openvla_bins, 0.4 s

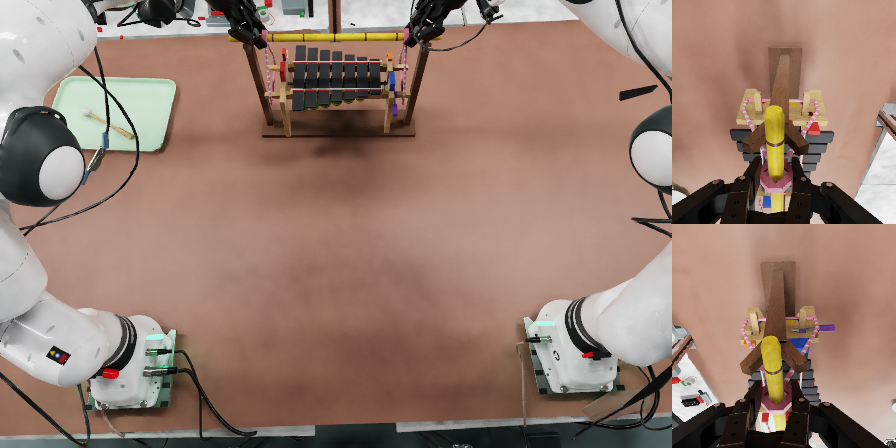R 168 -424 901, -48 33 81, -1 93 -38, 34. L -170 -424 908, 45 32 83, 0 -93 36, 34. Camera 1039, -2 -36 -93

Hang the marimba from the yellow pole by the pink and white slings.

128 130 133 128 128 128 1 128 130 134 128 128 128 1
